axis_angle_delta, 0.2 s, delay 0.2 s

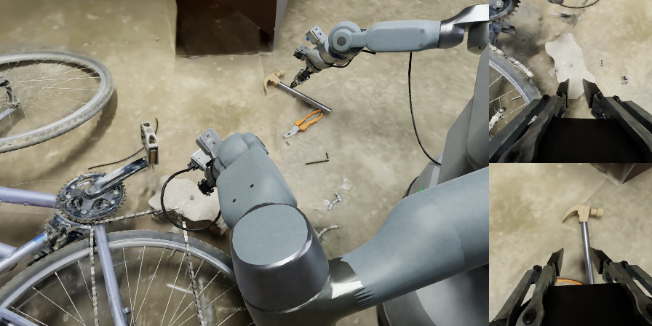R 507 -427 103, 45 -11 -88, -26 -97 -1, 50. L 552 153 213, 42 -14 -90, -31 -95 0, 25. Camera 247 559 1052, 24 -51 -83, -90 -43 0

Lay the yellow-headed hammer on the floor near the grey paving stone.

right position: 1.1 -2.5 -2.0; rotation: 0.15 0.82 -0.56 3.0; gripper: 5.0
left position: 0.0 -0.2 0.0; rotation: -0.85 0.19 -0.49 0.1; gripper: 2.6
